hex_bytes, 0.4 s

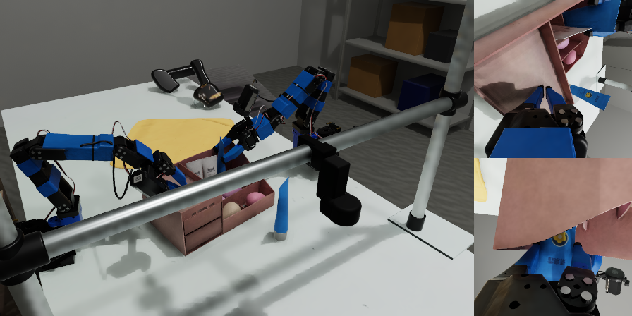R -36 441 781, -84 44 -30, 40 14 -91, 38. L -108 439 645, 68 71 20, 68 -71 19, 6. Camera 554, 0 51 86, 100 0 0

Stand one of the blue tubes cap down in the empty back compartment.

8078018007EC80E80C87F7FD7FD804800800800F3B
